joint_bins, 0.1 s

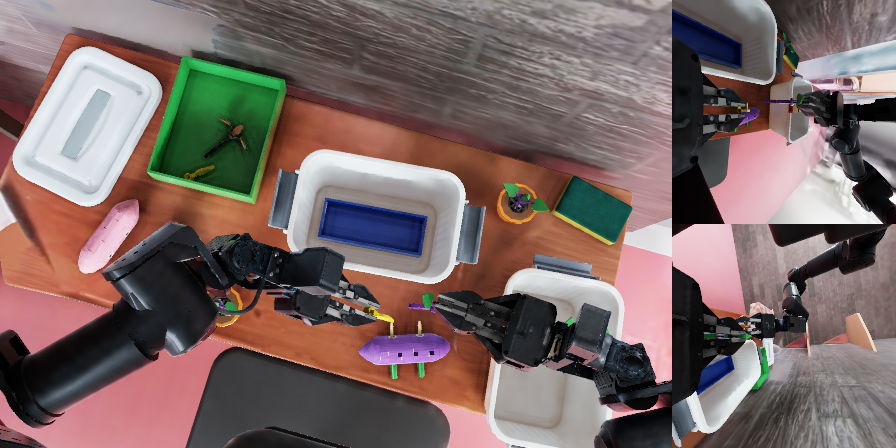R joints 17 -47 19 -112 -32 -4 55, 278 -94 229, 8 99 -15, 99 -10 -13, 6. L joints 8 33 -32 -123 -2 32 -57, 251 2 152, -5 -83 -55, -99 -2 12, 12. Camera 203 27 1049, 17 5 -99, 27 -96 0

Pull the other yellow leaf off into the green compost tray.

146 121 116 112 124 138 103 0 126 139 128 109 120 152 124 0
